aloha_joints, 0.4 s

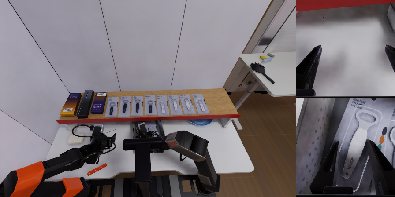R joints 62 116 -59 -9 -33 30, 285 11 18, 71 23 -66, 32 -95 2, 40. L joints -52 68 -36 8 38 -27, 238 208 139, 81 -9 -58, -10 -99 0, 92. Camera -106 -14 840, 64 -2 -77, -5 -100 -1
[-0.909, 1.185, -0.635, 0.143, 0.661, -0.467, 0.99, 1.079, 2.020, -1.024, -0.152, -0.578, 0.525, 0.43]

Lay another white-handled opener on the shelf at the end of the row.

[-0.909, 1.185, -0.635, 0.143, 0.661, -0.467, 1.00, 1.071, 2.022, -1.012, -0.168, -0.572, 0.516, 0.00]
